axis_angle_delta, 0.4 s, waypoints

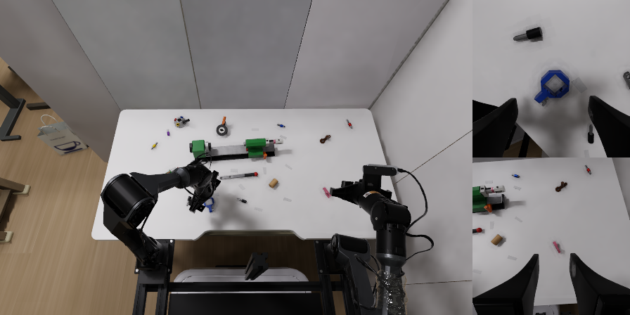R 170 -316 255, 63 -1 -77, -4 -100 -2, 34. L 192 140 67, 0 0 -100, 87 -48 0, 79. Camera -126 32 1012, 46 0 -89, 0 -100 0

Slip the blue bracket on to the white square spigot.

right rotation: 0.17 0.84 0.51 0.1; gripper: 3.6
left position: 0.1 -0.2 -5.1; rotation: 0.27 -0.52 -0.81 0.5; gripper: 5.8
